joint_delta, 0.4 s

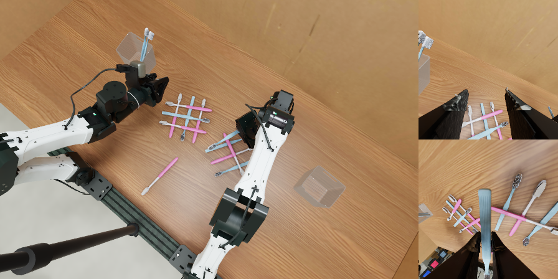R joints 13 131 118 -73 -25 33, 433 -79 124, -3 43 -90, -34 -85 -40, 11. L joints -8 73 28 28 -7 -28, 388 212 202, 96 -2 -28, 10 -90 42, 54. Camera 170 -147 946, 21 15 -97, 62 -79 1

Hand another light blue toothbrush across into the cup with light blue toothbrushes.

R487484501509450604489 L351533457600305372501
